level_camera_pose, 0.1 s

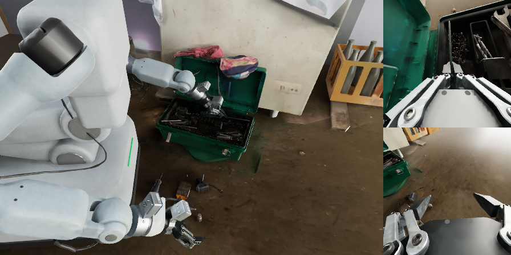R 30 730 373, 76 60 26, 33 -1 -94, 101. L 177 799 993, 71 70 -3, -35 31 -89, 6. Camera 953, 0 66 75, 100 0 0
R508682343576560526533499406101 L544700498571570497465531411006

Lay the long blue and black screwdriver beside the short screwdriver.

L544692496572569496466531411000
